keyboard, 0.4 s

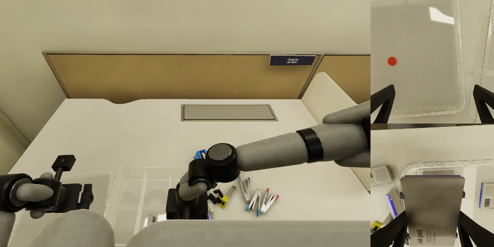R 4 550 176, -1 98 -18, -100 0 5, 55. L -322 535 224, -3 94 35, 100 1 7, 89. Base. Camera 653, 0 70 71, 100 0 0

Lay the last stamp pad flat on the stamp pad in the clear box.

R> a12 s1 k1 q2 x10
